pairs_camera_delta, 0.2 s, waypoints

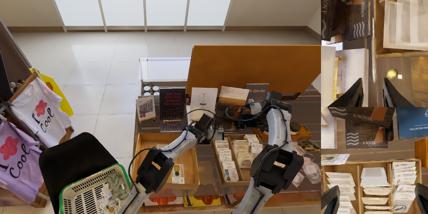R 442 94 865, -4 35 94, 100 2 3, 93. L 256 150 941, 48 14 86, 0 99 -16, 28. Camera 876, 2 -67 -74

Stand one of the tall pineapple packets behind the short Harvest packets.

R: grip=+1 | L: position x=+0 y=+0 z=+0 rotation rx=+0.1 ry=+0.1 rz=+0.0 grip=+1
